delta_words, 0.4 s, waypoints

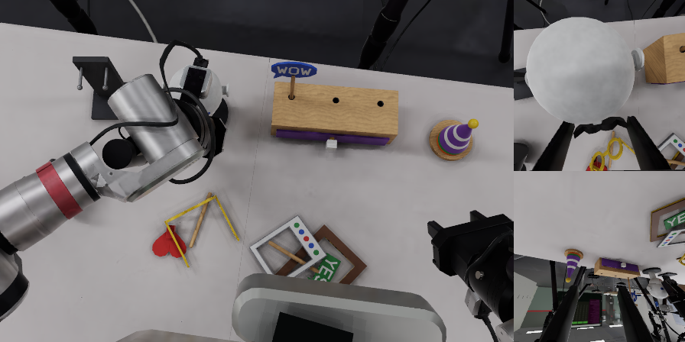R 293 764 112, -14 80 59, -97 1 -23, 53. L -105 834 273, 6 95 29, 98 0 -20, 73. Camera 934, 0 97 24, 100 0 0

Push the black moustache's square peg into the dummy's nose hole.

R tipaway 0 open 1 L right 1 away 9 tipaway 0 close 41
